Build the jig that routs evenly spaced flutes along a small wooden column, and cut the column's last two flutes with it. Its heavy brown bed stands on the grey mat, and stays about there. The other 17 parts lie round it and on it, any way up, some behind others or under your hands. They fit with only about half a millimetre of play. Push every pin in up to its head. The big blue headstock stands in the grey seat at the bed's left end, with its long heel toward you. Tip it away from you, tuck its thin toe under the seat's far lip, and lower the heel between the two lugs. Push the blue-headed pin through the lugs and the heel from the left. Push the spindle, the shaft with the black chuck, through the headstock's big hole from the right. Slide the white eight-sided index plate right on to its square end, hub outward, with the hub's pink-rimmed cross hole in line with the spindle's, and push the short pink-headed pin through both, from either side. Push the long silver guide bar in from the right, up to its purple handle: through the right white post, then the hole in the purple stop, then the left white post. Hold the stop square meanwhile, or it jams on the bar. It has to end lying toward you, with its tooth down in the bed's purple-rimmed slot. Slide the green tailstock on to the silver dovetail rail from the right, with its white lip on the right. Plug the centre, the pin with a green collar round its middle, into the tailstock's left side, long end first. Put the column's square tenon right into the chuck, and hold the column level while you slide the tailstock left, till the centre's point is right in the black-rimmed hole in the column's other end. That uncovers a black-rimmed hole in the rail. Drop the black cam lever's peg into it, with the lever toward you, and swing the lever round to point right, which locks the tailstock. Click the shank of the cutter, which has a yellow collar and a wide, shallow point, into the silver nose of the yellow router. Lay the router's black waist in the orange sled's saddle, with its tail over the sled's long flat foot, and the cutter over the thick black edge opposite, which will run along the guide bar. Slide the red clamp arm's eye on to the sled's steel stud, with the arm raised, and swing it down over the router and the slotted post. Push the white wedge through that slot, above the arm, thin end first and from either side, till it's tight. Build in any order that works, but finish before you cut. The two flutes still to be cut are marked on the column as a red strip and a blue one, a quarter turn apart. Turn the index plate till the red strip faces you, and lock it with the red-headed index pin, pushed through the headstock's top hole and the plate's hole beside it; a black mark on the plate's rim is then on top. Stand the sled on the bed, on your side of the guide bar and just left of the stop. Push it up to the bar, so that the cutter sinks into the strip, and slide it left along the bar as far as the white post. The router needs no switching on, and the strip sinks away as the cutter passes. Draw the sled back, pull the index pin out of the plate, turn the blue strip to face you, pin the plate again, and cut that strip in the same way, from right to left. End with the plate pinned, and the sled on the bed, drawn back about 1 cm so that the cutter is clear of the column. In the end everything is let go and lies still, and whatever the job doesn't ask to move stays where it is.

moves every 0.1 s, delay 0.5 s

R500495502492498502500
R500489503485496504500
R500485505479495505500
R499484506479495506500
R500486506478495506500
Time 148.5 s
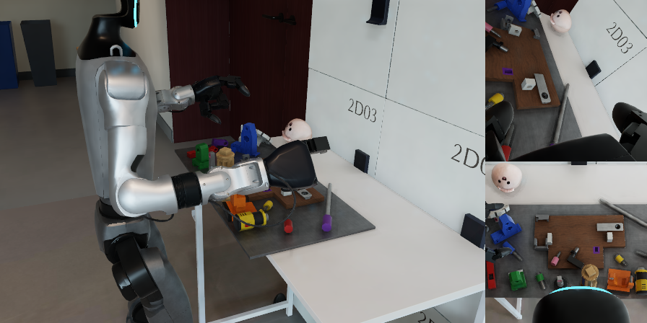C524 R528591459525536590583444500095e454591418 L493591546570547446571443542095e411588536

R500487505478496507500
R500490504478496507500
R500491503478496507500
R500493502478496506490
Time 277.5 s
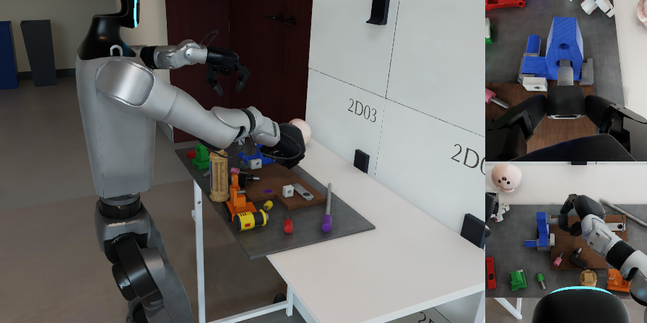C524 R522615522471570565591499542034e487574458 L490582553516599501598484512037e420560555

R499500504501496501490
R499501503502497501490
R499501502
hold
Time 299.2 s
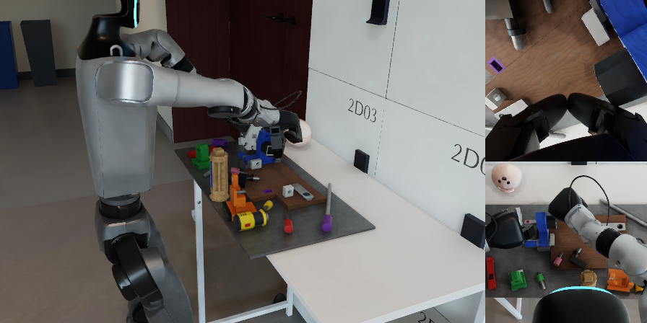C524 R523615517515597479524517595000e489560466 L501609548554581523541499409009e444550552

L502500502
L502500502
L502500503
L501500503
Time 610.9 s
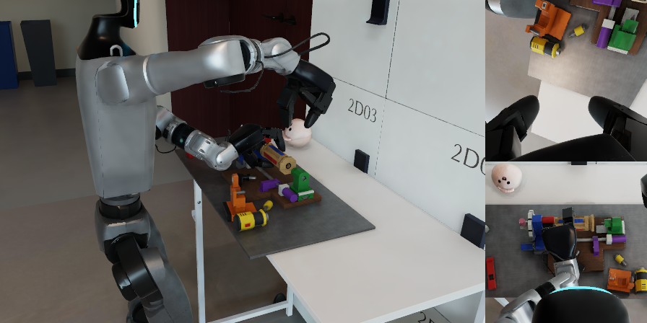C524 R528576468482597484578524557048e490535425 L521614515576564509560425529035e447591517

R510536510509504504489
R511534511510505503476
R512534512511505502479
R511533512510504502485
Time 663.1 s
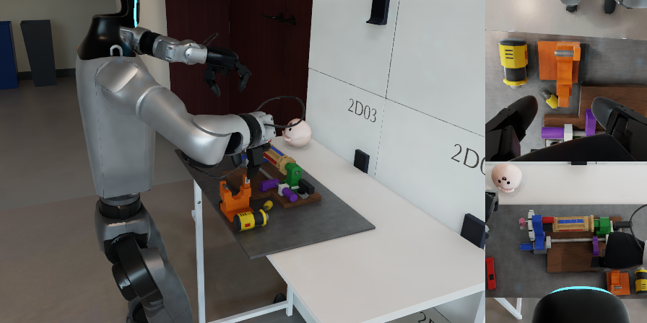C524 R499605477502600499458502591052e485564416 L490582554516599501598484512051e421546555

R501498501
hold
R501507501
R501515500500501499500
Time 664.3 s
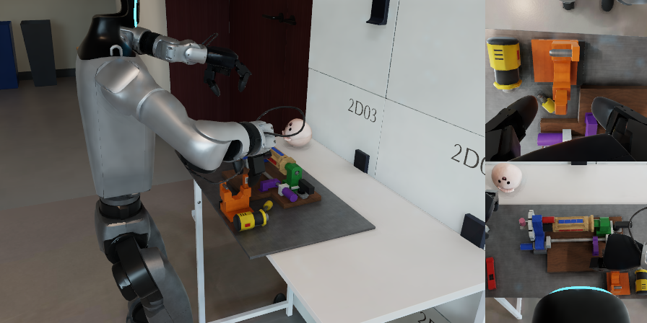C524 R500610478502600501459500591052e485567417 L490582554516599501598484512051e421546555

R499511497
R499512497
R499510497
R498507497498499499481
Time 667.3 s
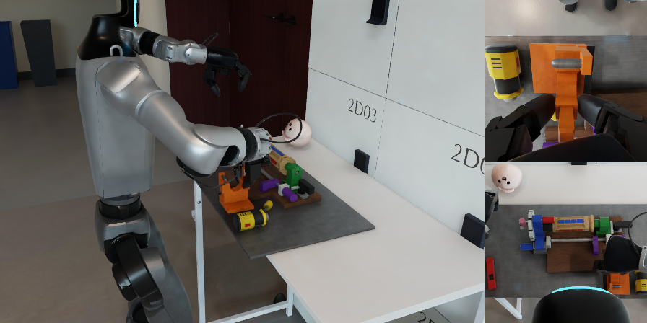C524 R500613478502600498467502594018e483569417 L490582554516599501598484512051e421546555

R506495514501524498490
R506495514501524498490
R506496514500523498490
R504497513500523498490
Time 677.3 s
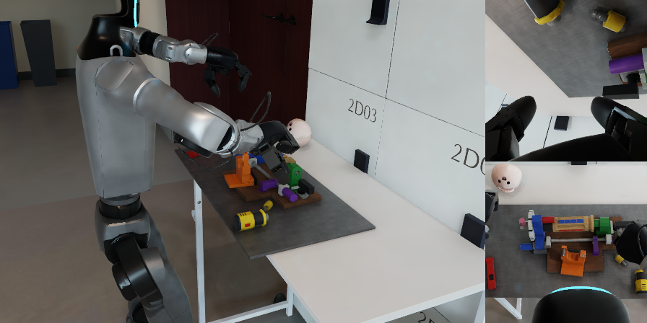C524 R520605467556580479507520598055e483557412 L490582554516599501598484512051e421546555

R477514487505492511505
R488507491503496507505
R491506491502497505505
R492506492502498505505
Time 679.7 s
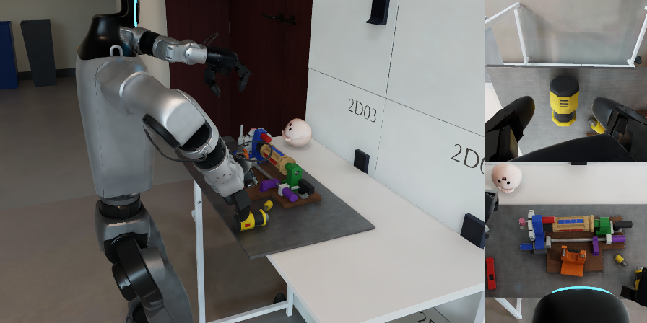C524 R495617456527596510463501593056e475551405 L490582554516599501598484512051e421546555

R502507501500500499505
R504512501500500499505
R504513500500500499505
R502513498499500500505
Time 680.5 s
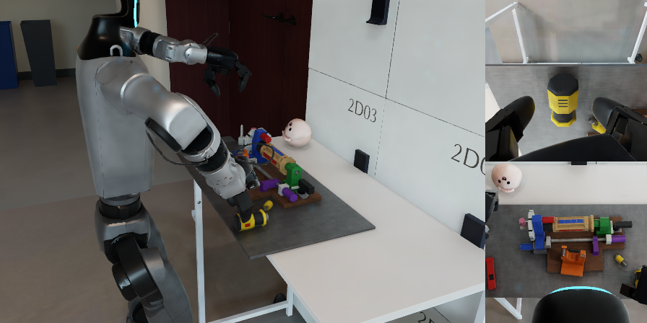C524 R497619456527596510464500593056e476553405 L490582554516599501598484512051e421546555

R500509499500499500505
R501510500499499500505
R500508499499499500505
R499505499499499500488
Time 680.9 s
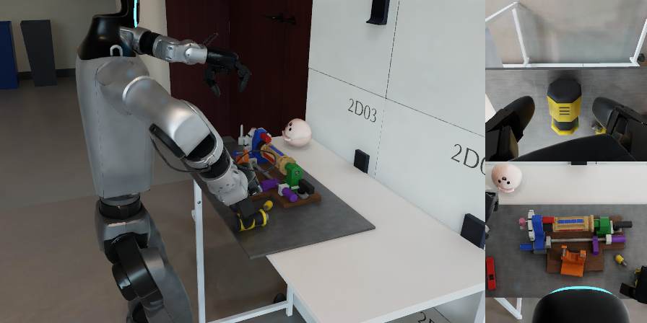C524 R498622456527596509465501594056e477556406 L490582554516599501598484512051e421546555

R498503499499499500488
R498502499500499500491
R498502499500499500495
R497502500
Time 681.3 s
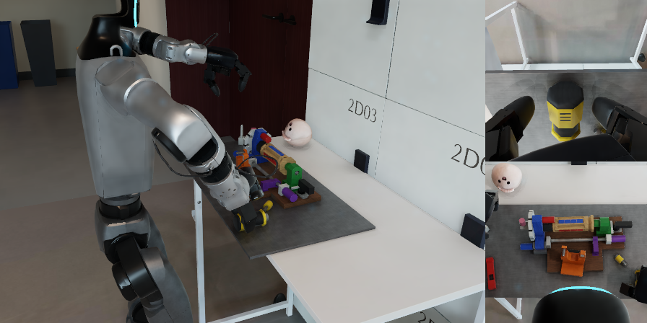C524 R499625456527596510465501594056e478558407 L490582554516599501598484512051e421546555

R498502500
hold
hold
R500500500500500500460
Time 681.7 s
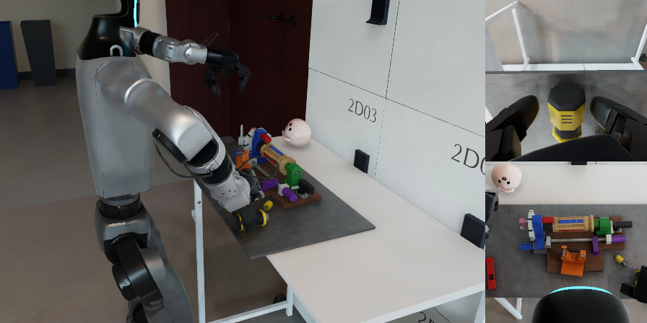C524 R499625456527596509465501594050e478558407 L490582554516599501598484512051e421546555

R500500500500500500460
R500500500500500500462
R500500500500500500471
R500500500500500500471
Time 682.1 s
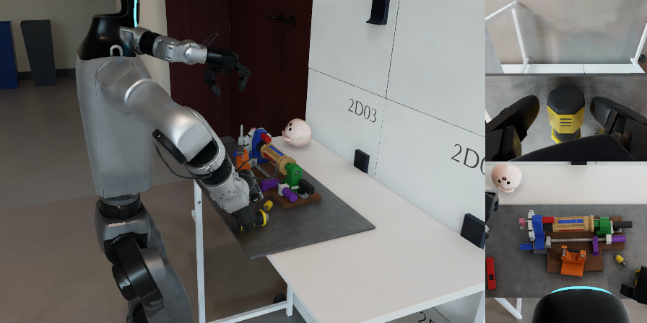C524 R498625456527596510464501593049e478558407 L490582554516599501598484512051e421546555

R500500500500500500471
hold
hold
hold
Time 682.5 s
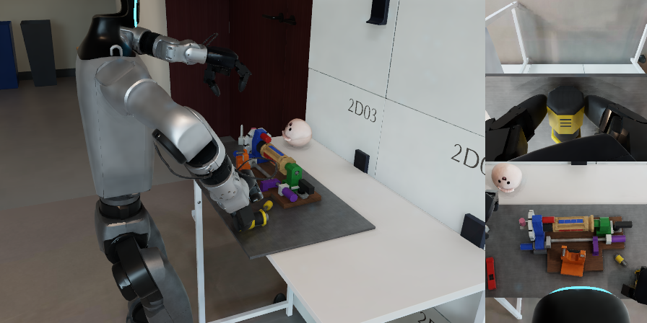C524 R498625456527596510464501593032e478558407 L490582554516599501598484512051e421546555

hold
R500489500
R500479500
R499469497495498499490
R499464496491496499490
R497462492486494498490
R495463490483493498490
R494464489482493498490
R494464488481493498490
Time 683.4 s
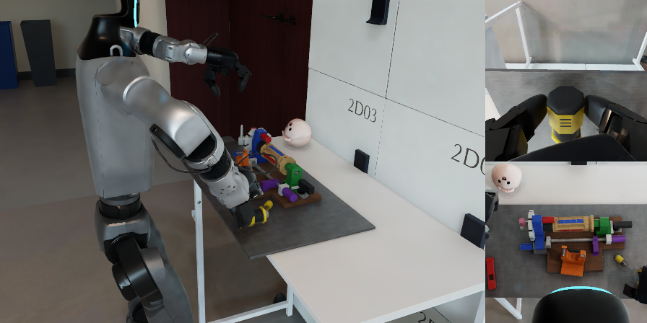C524 R498622455528596507464504593032e477555406 L490582554516599501598484512051e421546555

R494464487481493499490
R494463487481493499490
R494463487481493498490
R495463486480493498490
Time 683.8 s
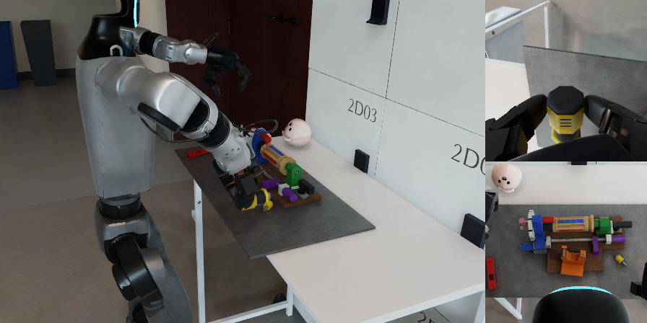C524 R499609451533594492459522588032e473544404 L490582554516599501598484512051e421546555

R495463485480493498490
R496463485481494498490
R497475491488496499490
R497487497495498501490
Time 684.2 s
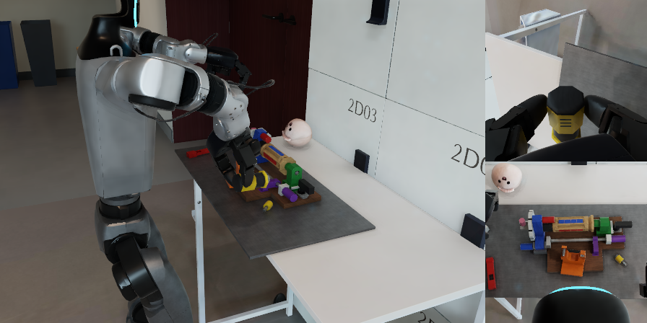C524 R498595445539587470453546575032e469537404 L490582554516599501598484512051e421546555

R499496501
R500497502
R501497503
R501497502
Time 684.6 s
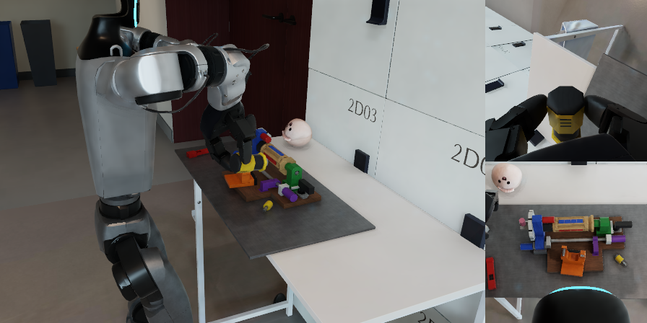C524 R496584440545577454450564558032e469536404 L490582554516599501598484512051e421546555

R501498501
hold
hold
hold
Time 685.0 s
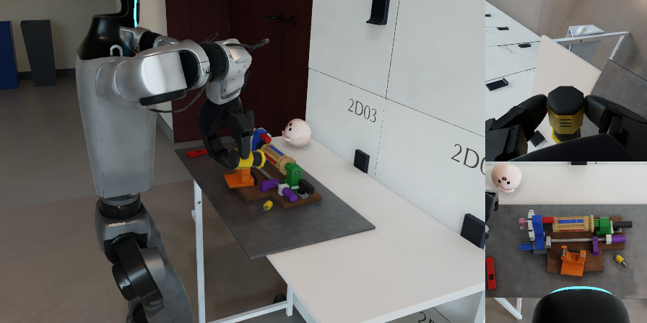C524 R496583439544577453449564557032e469536404 L490582554516599501598484512051e421546555

hold
L504507487500502501496
L508513474500505502500
L510518465501507502500
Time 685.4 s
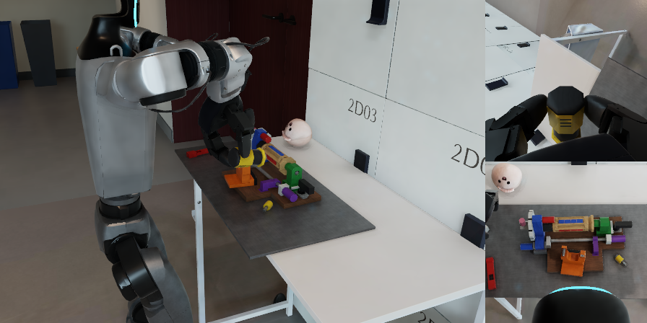C524 R496583440544577454449564558032e469536404 L490582554516599501598484512051e422546555

L506512479502504501500
L506511478502504501500
L508512474501505502500
L510515464501508502500
L509515465502507502491
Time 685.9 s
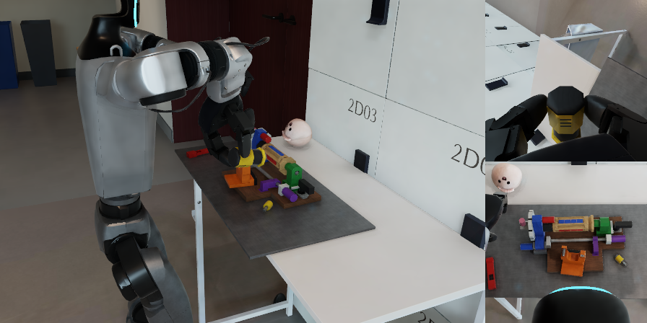C524 R496583440544577454449564558032e469536404 L492586546514599500599486507051e426549555

L510513463502508502491
L510512463502508503493
L510511464502507503492
L511509464502507503494
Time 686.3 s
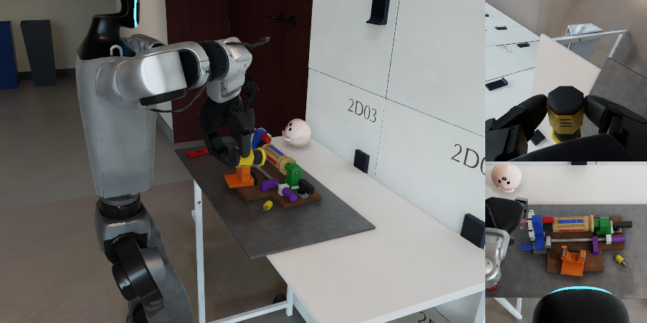C524 R496583440544577454449564558032e469536404 L495589538513599499599487502051e433553555

L511508463502507502495
L512506464502507502493
L512504463502507502494
L513502464501507502495
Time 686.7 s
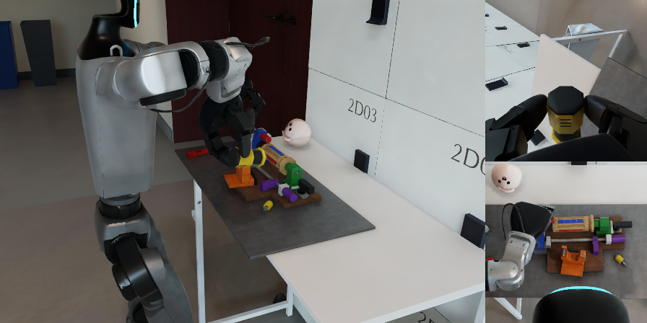C524 R496583440544577454449564558032e469536404 L499594524510599499599490491043e444557551

L512506464501508502494
L511511464501508502495
L510511469502507502500
L510516473502506501500
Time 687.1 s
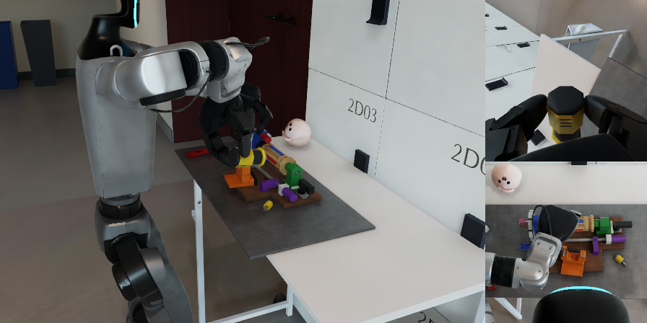C524 R496583440544577454449564558032e469536404 L503597508507600499598493481036e456560542

L510523475502505501500
L508524477501505501500
L507526479501505501500
L507526479501505501500
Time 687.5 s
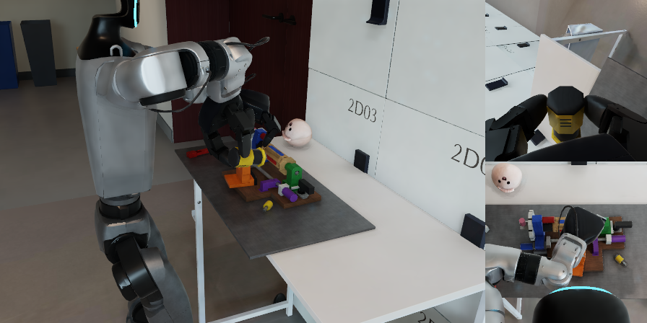C524 R496583440544577454449564558032e469536404 L507600495504600499596496472031e463562533

L506526480501505501500
L504517487501504500500
L503515490501503500500
L502514488501504500500
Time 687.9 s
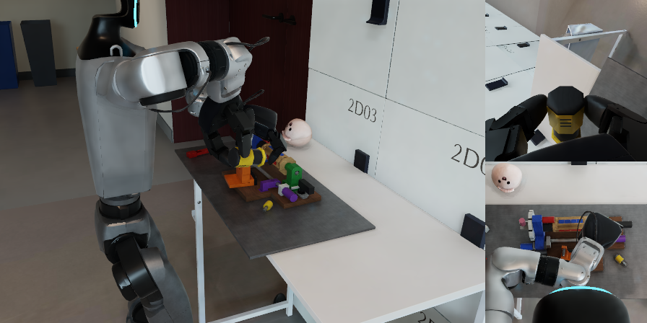C524 R496583440544577454449564558032e469536404 L510606488503600499595497467031e466566526

L502514487501504501500
L501512489501503501500
L501510491
L500509492500503500500
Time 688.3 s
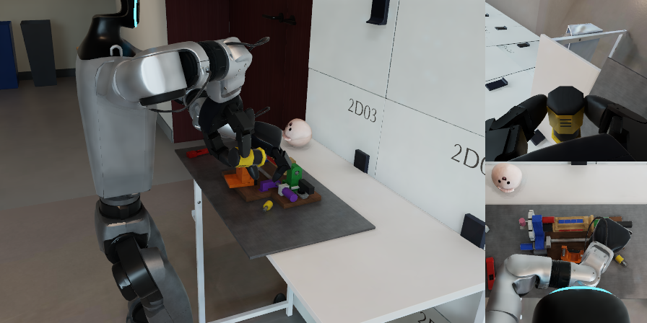C524 R496583440544577454449564558032e469536404 L512614483502600500593498464031e466570520

L500508492500503500500
L499508491500503501500
L499508490501503501500
L499506493
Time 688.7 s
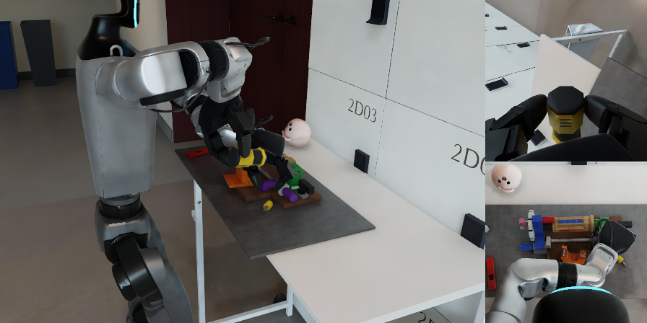C524 R496583440544577454449564558032e469536404 L513618480501600500592499462031e466572517

L498504495
L497502495
L497502496
L497502496
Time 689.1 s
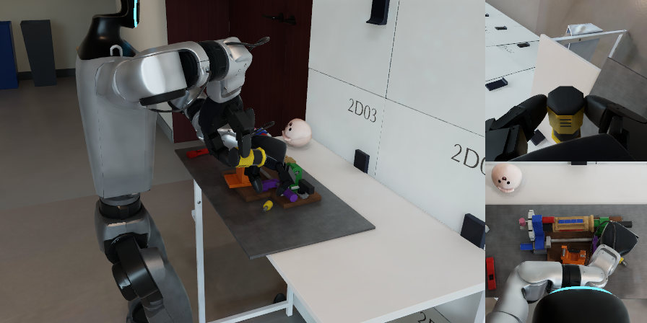C524 R496583440544577454449564558032e469536404 L514620478501600500592499461031e465573514

L498502496
L498501497
L499501499
hold
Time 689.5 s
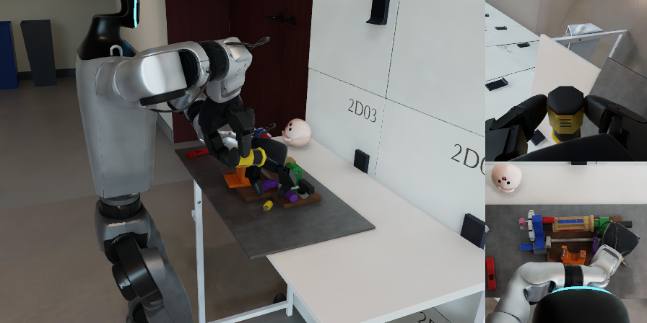C524 R496583440544577454449564558032e469536404 L514621478501600500592499460031e465574513

hold
hold
L499505499
L499510498499501500500
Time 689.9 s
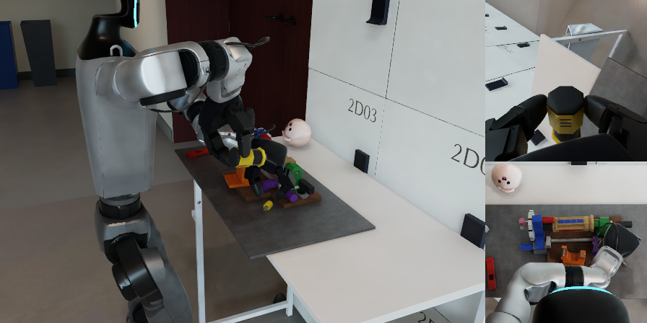C524 R496583440544577454449564558032e469536404 L514621477501600501591500459031e465574513

L500510499
L501508501
L500508501
L500507501
L500507501
L501508501
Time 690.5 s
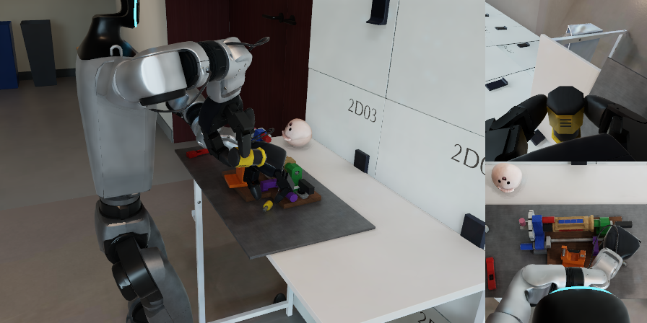C524 R496583440544577454449564558032e469536404 L513623476500600500591500458031e465575512

L500508501
L501505501
L501502501
L500502501500500500470
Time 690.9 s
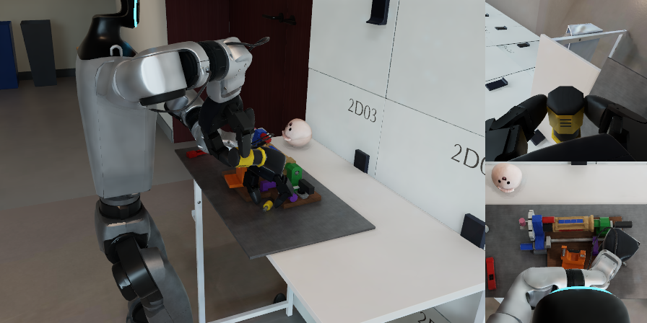C524 R496583440544577454449564558032e469536404 L513626476500600500591499458031e464576511

L500502501500500500470
L500501501500500500480
L500500501501499500488
L500500501501499500489
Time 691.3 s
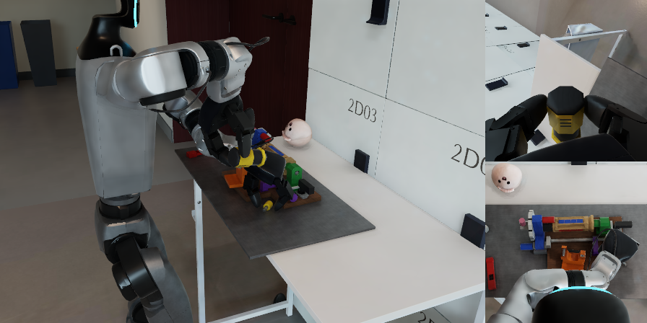C524 R496583440544577454449564558032e469536404 L513628476501600500591499458031e463577511

L500500501501500500489
hold
hold
hold
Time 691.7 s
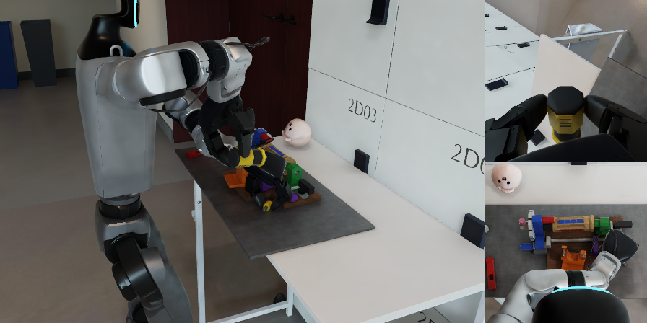C524 R496583440544577454449564558032e469536404 L513628476501600499591499458014e463577511

hold
L500490501
L500480501
L498469505502504502490
L496464510503507505490
L493461517505511509490
L489462519506513512490
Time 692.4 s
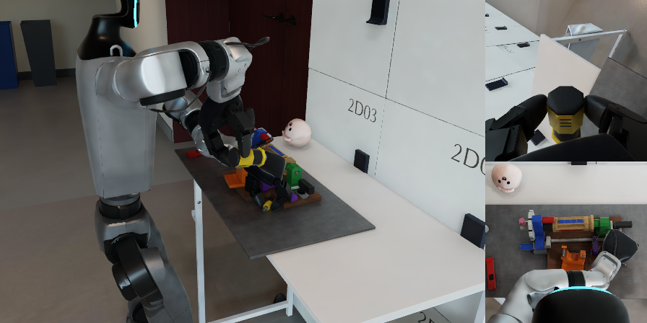C524 R496583440544577454449564558032e469536404 L513628476501600500591500458014e464577511

L488461520507515513490
L488462520506515513490
L488461520506515513490
L489460520506515512490
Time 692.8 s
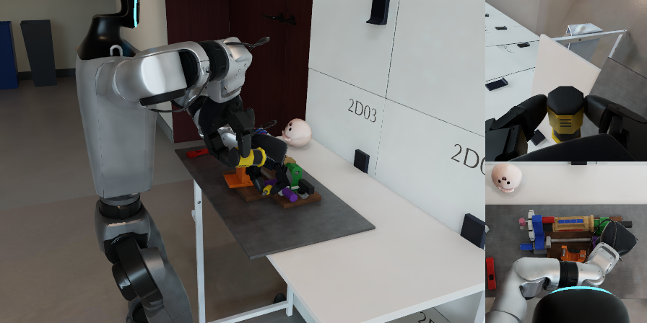C524 R496583440544577454449564558032e469536404 L513618481497600506588505454014e466570518

L490459520506516512490
L491458521506515512490
L495471512503510508490
L499484504499504503490
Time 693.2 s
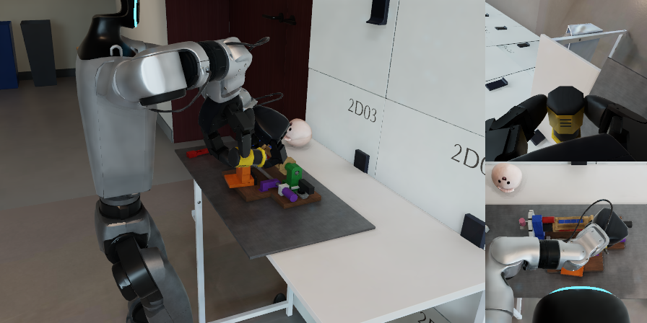C524 R496583440544577454449564558032e469536404 L508604492482596520576526441014e467554528

L501493498
L503493498497499499490
L503493498497499499490
L504493498497499498490
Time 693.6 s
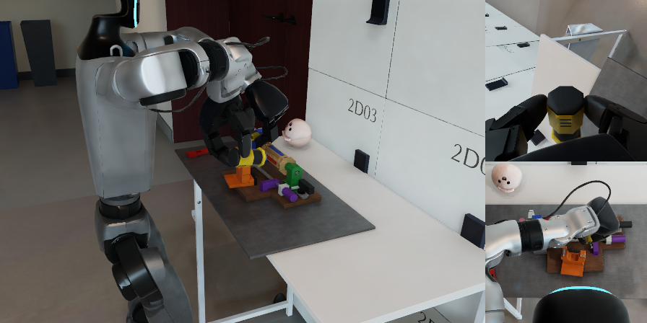C524 R496583440544577454449564558032e469536404 L505592500473590533560543433014e465545533

L504494498
L503496499
L502498499
hold
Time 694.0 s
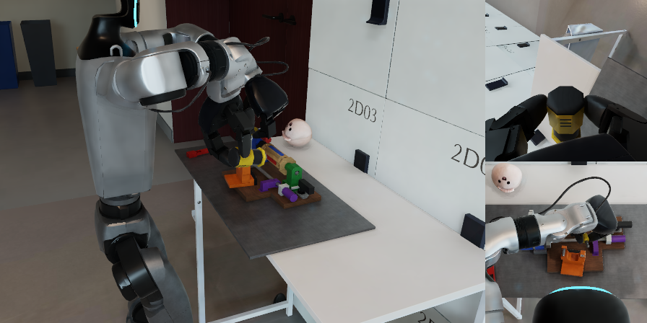C524 R496583440544577454449564558032e469536404 L504592500472590534558544432014e465543534

hold
hold
hold
hold
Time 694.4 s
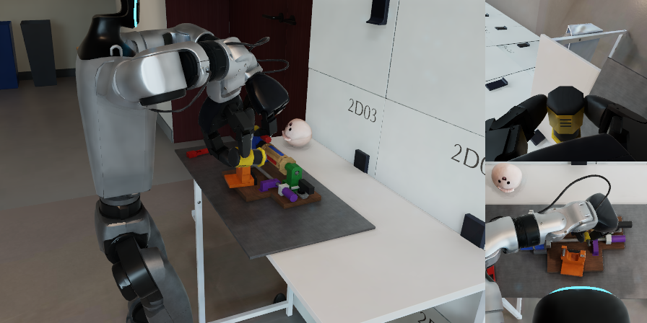C524 R496583440544577454449564558032e469536404 L505591499473591532559542431014e465543534

R496502515498498495490
R492505529496497491490
R486508541496496490490
R488506528497498494490
R488506527496498493490
R489506529494498491490
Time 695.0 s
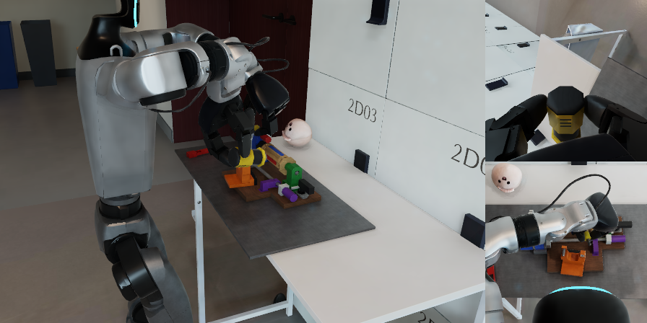C524 R497583440545576453450565557032e470536405 L505590499473591531560541431014e465543534

R485508539494496490490
R490506524495500493490
R491506523495500492490
R493506527494499489490
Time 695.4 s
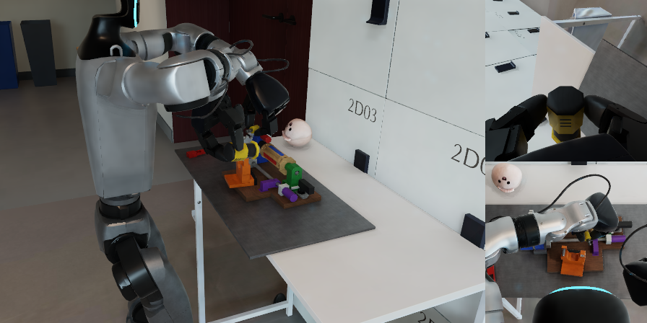C524 R494585452557567452456574551032e480540411 L505590499473591531560541431014e465543534

R489507538494496488490
R495505522495500490490
R498504519496501491490
R498503518496500491490
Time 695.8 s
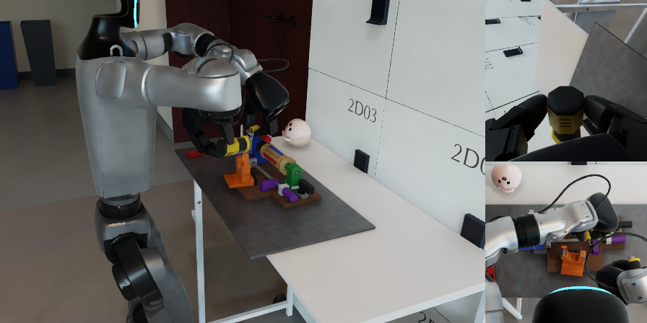C524 R490587463564560452460580545032e490546422 L505590499473591531560541431014e465543534

R495503524497498492490
R498503518497499492490e498492531
R499502515498499493490e497488525
R499502508499499495490
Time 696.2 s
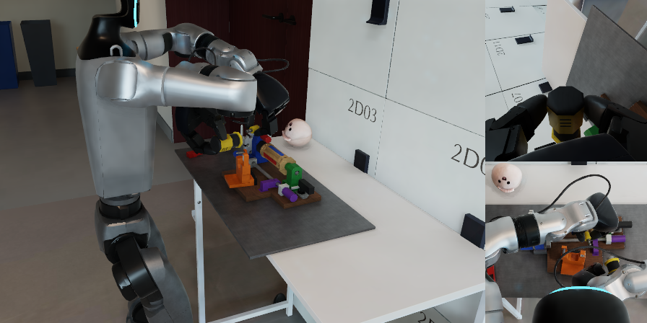C524 R487590473572548450468587538032e496551440 L505590499473591531560541431014e465543534

R501502506
R505500506
R506499508e499488505
R506499508e499488506
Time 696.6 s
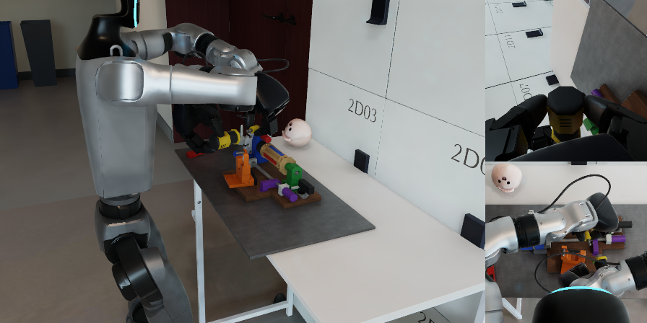C524 R485591481578540451475591534032e496551449 L505590499473591531560541431014e465543534

R505500507
R503501506
R502500504
R501499502
